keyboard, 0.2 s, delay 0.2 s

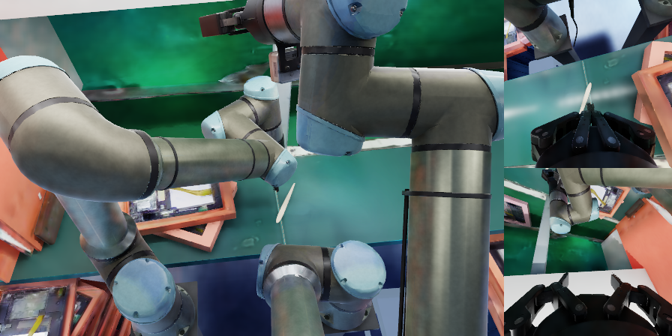R -33 339 547, -46 53 71, -87 -13 -47, 88. L 66 852 569, 15 97 -20, -98 18 10, 0. Camera 942, 0 80 59, 100 0 0

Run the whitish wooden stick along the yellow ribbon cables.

L> d8 f9 s1 i3 e4 j2 z36
